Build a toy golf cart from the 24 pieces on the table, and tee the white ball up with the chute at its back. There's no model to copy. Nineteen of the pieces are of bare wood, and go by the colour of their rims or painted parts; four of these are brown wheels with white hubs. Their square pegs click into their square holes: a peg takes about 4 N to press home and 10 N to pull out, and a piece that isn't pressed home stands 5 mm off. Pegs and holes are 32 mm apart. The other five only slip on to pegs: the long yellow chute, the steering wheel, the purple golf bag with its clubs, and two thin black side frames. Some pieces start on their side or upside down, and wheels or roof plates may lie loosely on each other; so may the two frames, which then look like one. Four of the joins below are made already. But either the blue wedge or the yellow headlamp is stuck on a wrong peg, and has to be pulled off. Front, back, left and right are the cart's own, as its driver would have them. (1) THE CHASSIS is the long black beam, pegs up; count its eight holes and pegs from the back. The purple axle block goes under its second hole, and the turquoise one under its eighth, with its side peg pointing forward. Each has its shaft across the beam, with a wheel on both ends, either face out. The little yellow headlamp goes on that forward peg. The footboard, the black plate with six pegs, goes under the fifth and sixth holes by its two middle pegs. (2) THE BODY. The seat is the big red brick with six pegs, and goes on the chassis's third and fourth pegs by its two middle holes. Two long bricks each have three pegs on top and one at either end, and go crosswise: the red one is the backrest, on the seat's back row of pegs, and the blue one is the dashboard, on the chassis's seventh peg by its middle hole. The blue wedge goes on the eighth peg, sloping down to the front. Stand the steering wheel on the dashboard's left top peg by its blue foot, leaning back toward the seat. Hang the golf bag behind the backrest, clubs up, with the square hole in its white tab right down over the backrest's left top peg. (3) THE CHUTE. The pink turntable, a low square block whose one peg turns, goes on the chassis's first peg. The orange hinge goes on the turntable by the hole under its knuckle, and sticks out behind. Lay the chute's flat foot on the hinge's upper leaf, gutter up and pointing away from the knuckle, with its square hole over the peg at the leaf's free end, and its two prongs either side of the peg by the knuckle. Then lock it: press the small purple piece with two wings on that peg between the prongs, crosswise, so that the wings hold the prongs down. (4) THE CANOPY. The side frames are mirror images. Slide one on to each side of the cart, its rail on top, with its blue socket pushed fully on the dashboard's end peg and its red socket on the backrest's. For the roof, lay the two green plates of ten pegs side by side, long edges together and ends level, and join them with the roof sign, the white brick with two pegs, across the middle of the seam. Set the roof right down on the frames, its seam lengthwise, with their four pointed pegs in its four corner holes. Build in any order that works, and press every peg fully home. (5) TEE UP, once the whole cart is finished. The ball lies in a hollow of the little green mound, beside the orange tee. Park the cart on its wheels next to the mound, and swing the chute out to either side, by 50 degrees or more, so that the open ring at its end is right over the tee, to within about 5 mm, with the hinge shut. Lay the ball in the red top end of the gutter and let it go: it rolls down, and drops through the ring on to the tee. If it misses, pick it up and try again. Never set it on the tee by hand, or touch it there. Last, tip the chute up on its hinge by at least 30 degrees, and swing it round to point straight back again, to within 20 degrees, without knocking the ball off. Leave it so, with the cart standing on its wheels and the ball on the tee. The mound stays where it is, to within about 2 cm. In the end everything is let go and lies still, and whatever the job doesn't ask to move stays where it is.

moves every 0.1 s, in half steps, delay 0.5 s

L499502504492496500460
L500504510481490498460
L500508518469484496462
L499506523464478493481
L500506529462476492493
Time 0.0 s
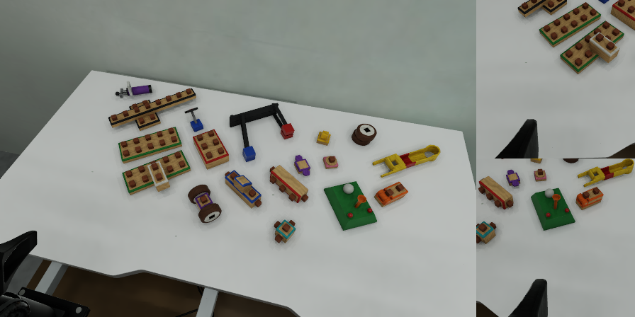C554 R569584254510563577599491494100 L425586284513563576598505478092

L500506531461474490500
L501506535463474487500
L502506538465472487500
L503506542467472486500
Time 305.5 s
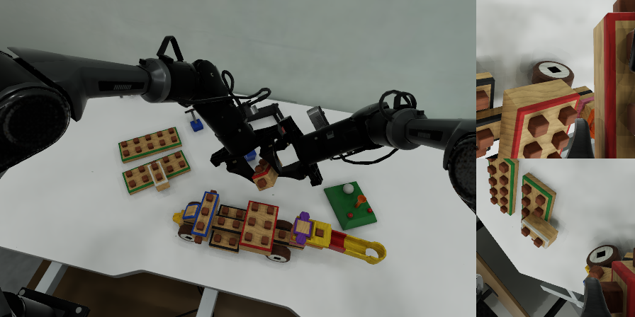C554 R515625335424565509549566443043 L515620325556579475582443505047

L500500500500500500470
L500498500500500500470
hold
hold
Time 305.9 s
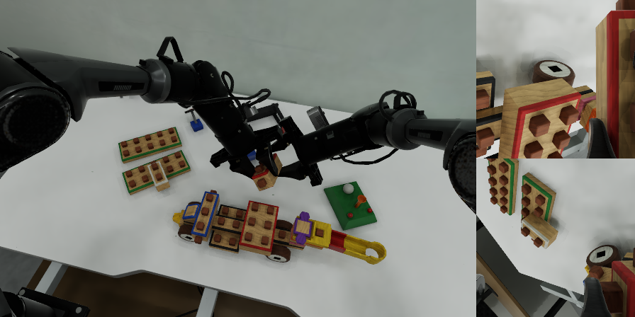C554 R515625335424565509549566443043 L515620325556579475582443505031

hold
hold
R500500500500500500514
R500500500500500500511
R500500500500500500509
R500500500
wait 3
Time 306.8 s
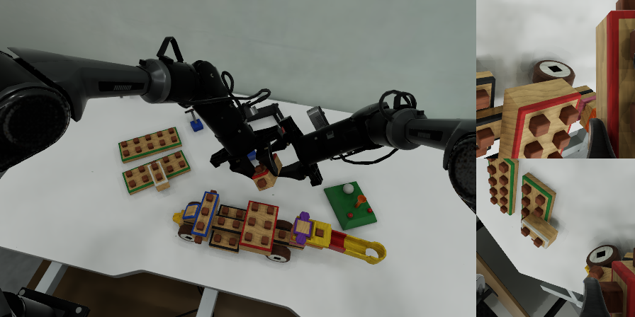C554 R515625335424565509549566443053 L515620325556579475582443505031

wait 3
R522480496 L500496492507502507490
R545462493 L500492482517502513490
R569460486 L499492474522502518490
R580468480 L496492472526502519490
R583476475 L494496473527502521490
R567464468505496495500 L495498475527502521490
R552446463511492492500 L495498476529502521490
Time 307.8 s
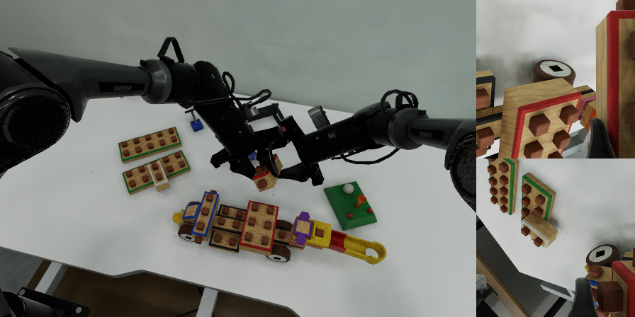C554 R520622335424564509549566443053 L516620323553582478584446502031

R539436461514490489500 L496498478526500519490
R544444454520486486500 L496498478529500521490
R552458446523484485500 L496498478529500521490
R552472446522484485500 L496498480528502519490
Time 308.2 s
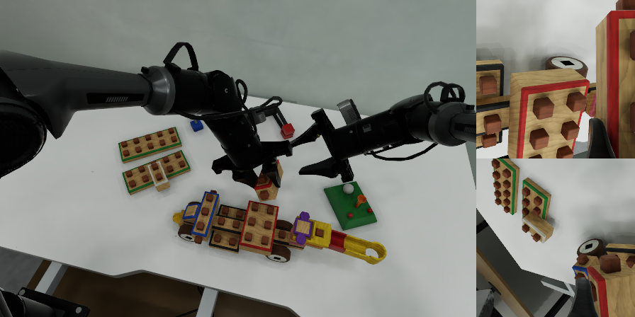C554 R533616332425565510549566444053 L515620317543590489590457494031

R556482446523484483500 L496500480528502519490
R558486443525484483500 L496500478531502520490
R551490449523484485500 L496500482528500517490
R553494448525484483500 L496502480528500519490
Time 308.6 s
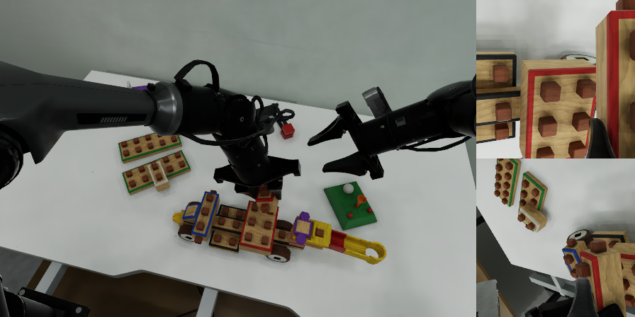C554 R540607327428568512557568453053 L515620313533595499594468488031

R553498448525484483500 L494504481526500519490
R549500451523486485500 L492504481526500519490
R532500467516490489500 L490506490517500515490
R527504474514492491500 L489520496513500514490
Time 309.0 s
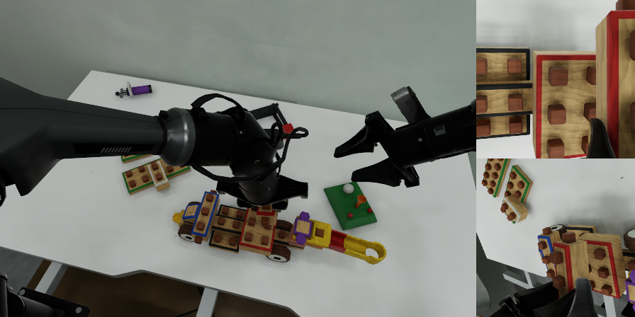C554 R549604319433572516566568467053 L515621308522597513597480483031

R524508477513492491500 L489528498511500512490
R524510477513494491500 L489532498508500511490
R522510479511494492500 L492528500508500509490
R519508482509496492500 L494524501508502509490
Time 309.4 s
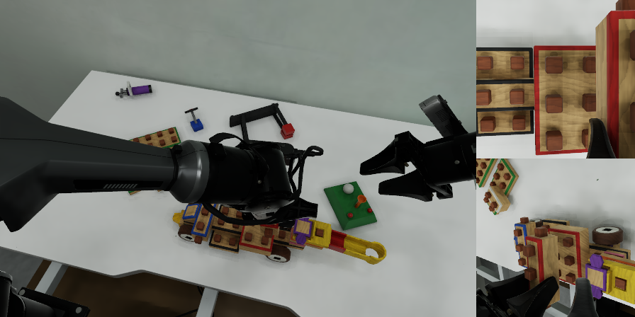C554 R557603312437575521572566481053 L516621304516595526598489481031

R517508484509496492500 L496520501507502507490
R516508487507496493500 L496518501506502507490
R516508487507498493500 L496518501505502505490
R516508487507498493500 L496518501505502505490
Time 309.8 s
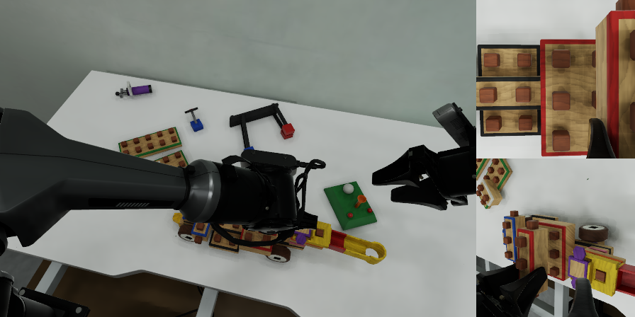C554 R561603308438575523575565488053 L515625303511595530598495481031

R510508490505498495500 L496514501505502505490
R505506495503498495500 L496508503
R504504497 L496506503
R502504498 L497504505
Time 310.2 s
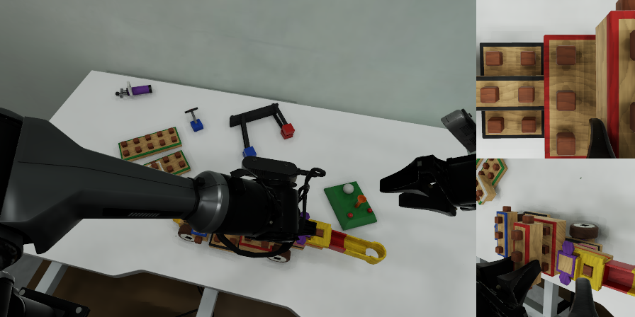C554 R563604306439576524577564492053 L515627302509595531598498480031

R502504498 L497504505
R502504498 L497504505
R502504498 L496504503
hold
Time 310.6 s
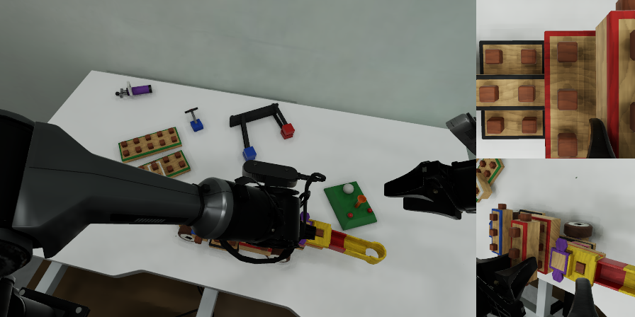C554 R564604305440576524577563494053 L515628302508594532598499480031

hold
hold
hold
L502502500
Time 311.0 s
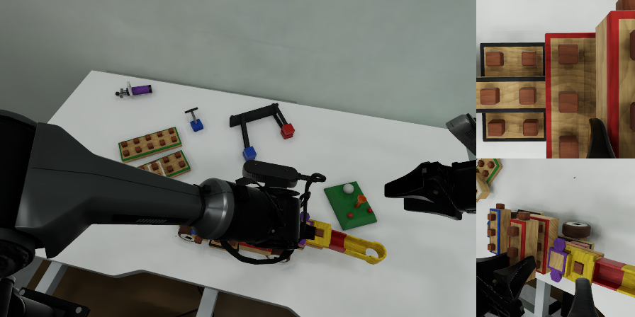C554 R565604305441577525578562494053 L515629303507594533598500479031

L504504497
L502506498
L502506500
L500504502
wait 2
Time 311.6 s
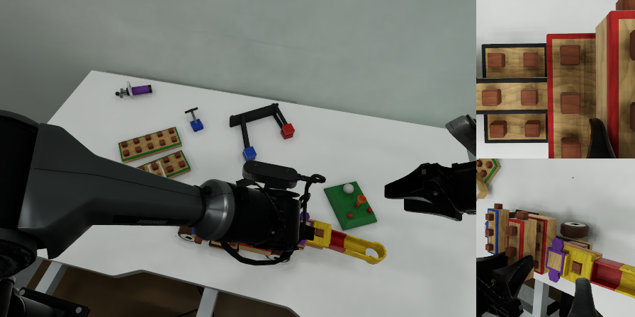C554 R565605305441577525578562494053 L514630302507594533598501479031

hold
hold
L502500500
hold
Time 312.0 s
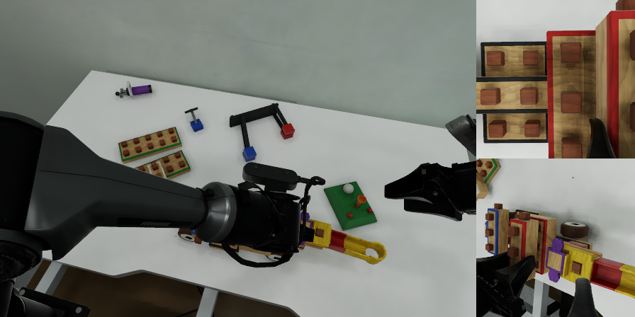C554 R565605305441577525578562494053 L514630302507594533598501479031

L502502500
L502506500
L502508500
L502510502
L500508500
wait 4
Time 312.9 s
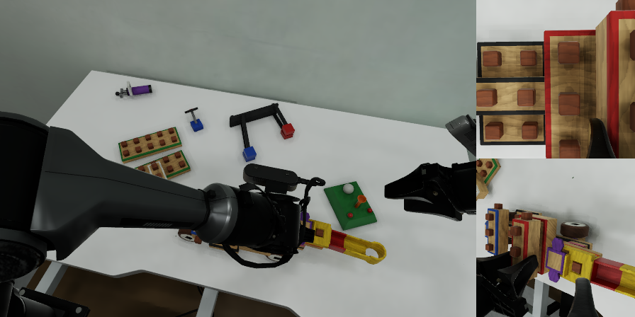C554 R565605305441577525578562494053 L515632302507594533598500479031

L489524496497498505490
L478546492494498509490
L478542492495498507490
L473550489494498511490
L468560484491498514490
L468558484491498516490
L469556486491498514490
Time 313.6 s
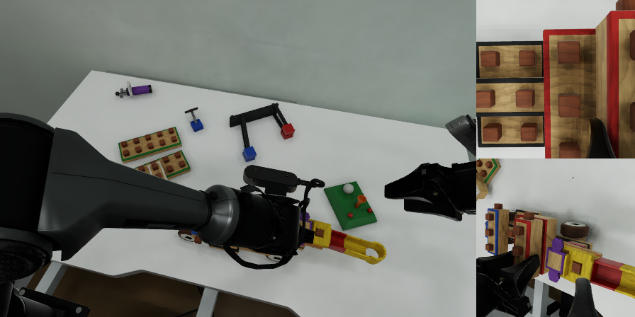C554 R565605305441577525578562494053 L515632302507594534598500479031

L487524495497500505490
L504492501502502498490
L502496502
L498504498
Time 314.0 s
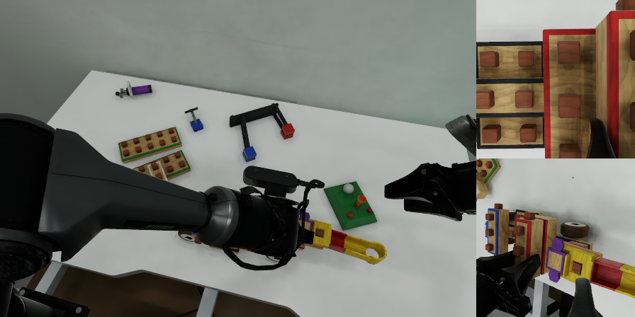C554 R565605305441577525578562494053 L515632302508594534598500479031

L498506498
L498506498
L498506500
L498506500
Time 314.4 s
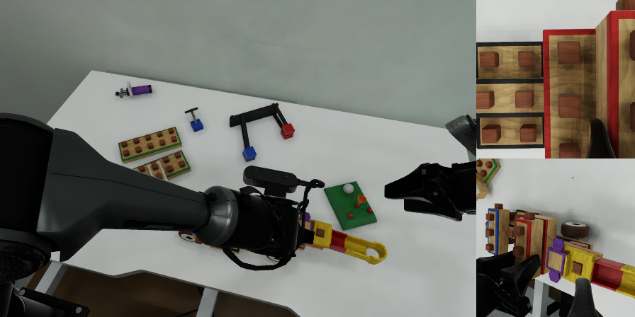C554 R565605305441577525578562494053 L515632302508594534598499479031

L498506498
L498504498
L498504498
L498504498
L498504498
L498504498
L496504499
L496504501
L496504501
L485528495496498509490
L473552489493496516490
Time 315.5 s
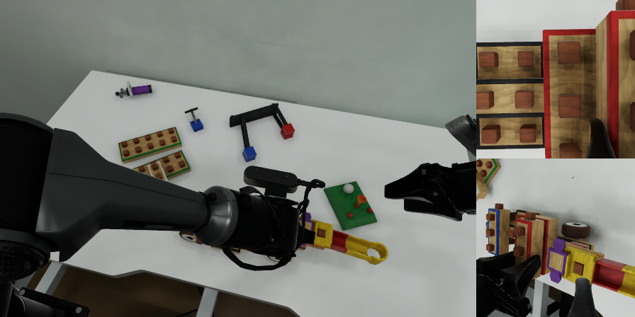C554 R565605305441577525578562494053 L516632302509594534598498479031

L467562486493496518490
L460572484496494519490
L462562485490496520490
L462554485484496520490
L485518495491498508490
L507482505501500496490
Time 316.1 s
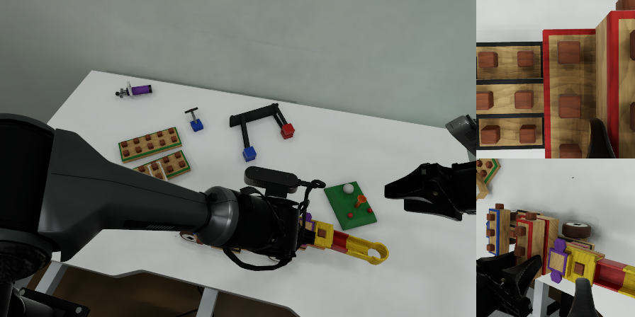C554 R565605305441577525578562494053 L516633302509594534598498479031

L503490504
L498496500
L498496498
L496496499
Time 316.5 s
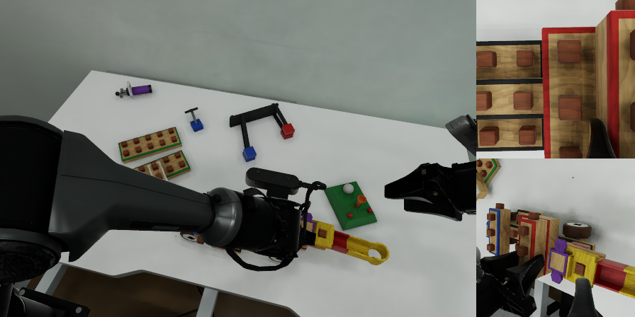C554 R565605305441577525578562494053 L516633302508594533598499478031

L498496500
L498496500
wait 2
L500498500500498500514
L500498500500498500511
L500498500500498500508
L504494501
L504494501
L504494501
L504494501
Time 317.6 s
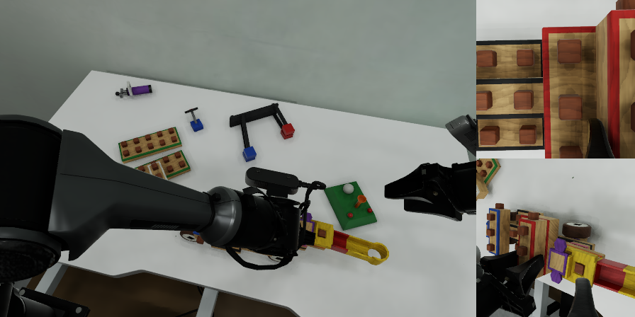C554 R565605305441577525578562494053 L515634302507594533598500478041

L506494501
L506494501
L504496501
L502498502
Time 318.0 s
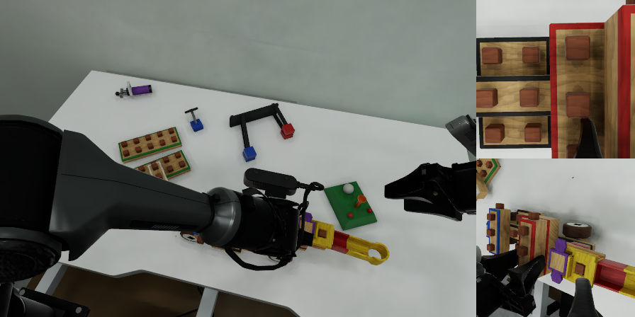C554 R565605305441577525578562494053 L515634302507594533598500479041

hold
hold
L500470490
L496442480
L480414500498500490500
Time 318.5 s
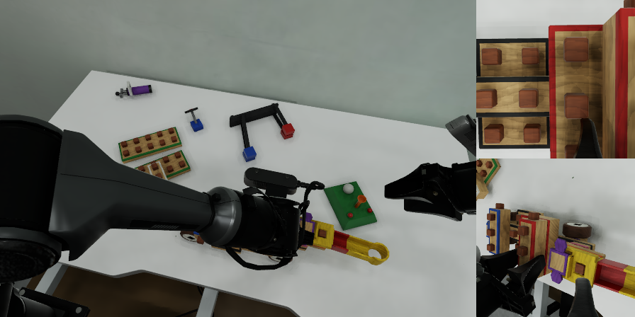C554 R565605305441577525578562494053 L515634302507594533598500479041

L468402521498500480500
L452428545496498478500
L445458558496494480500
L445478562496496482500
L466488542498498488500
L466492544500498488500
